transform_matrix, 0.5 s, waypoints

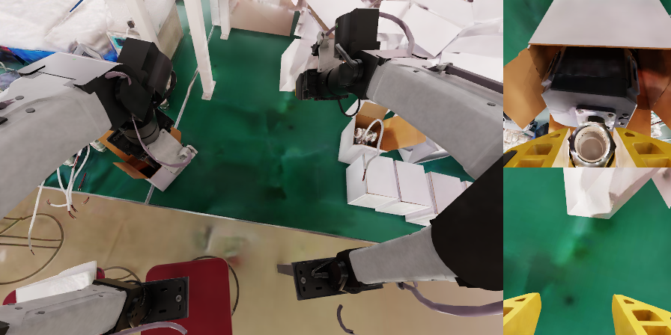R 450 -228 160, 65 0 -76, 0 -100 -1, 49. L 324 181 152, 33 26 -91, -77 63 -10, 28. Camera 55 2 553, 41 -10 -91, -12 -99 5
right matrix: 0.760 0.000 0.650 0.450 -0.004 -1.000 0.004 -0.228 0.650 -0.006 -0.760 0.160; gripper: 0.049
left matrix: -0.552 -0.768 0.325 0.324 -0.730 0.633 0.257 0.181 -0.404 -0.095 -0.910 0.152; gripper: 0.028

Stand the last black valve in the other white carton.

left matrix: -0.607 -0.764 0.219 0.318 -0.715 0.645 0.269 0.183 -0.347 0.007 -0.938 0.093; gripper: 0.000
